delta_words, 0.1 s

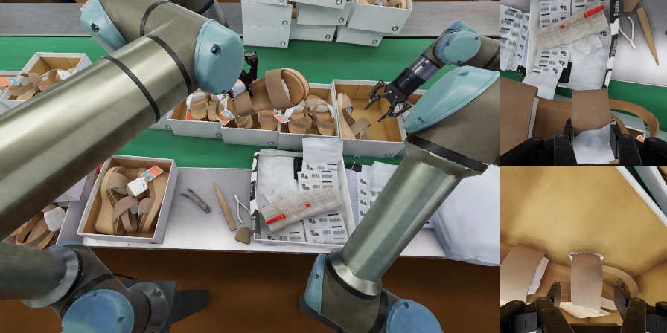R 450 663 567, -48 84 -24, 57 9 -82, 62. L -28 412 425, 31 95 4, -95 31 -8, 40. Camera 770, -1 88 47, 100 1 0

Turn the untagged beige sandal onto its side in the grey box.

R right 34 up 35 near 6 tipaway 0 close 1 L right 70 down 17 away 30 tipaway 6 cw 8 close 39
